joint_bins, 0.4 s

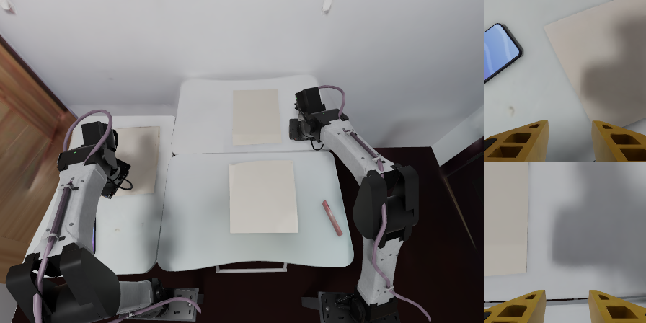R joints 17 126 105 -40 8 13, 525 -143 90, 50 0 -86, 2 -100 1, 29. L joints 17 89 72 -58 -20 -51, 298 425 145, 15 40 -90, 94 -34 0, 30. Camera 29 35 802, 47 2 -88, 3 -100 -1

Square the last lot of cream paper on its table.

120 94 94 128 123 123 81 128 128 128 128 128 128 81
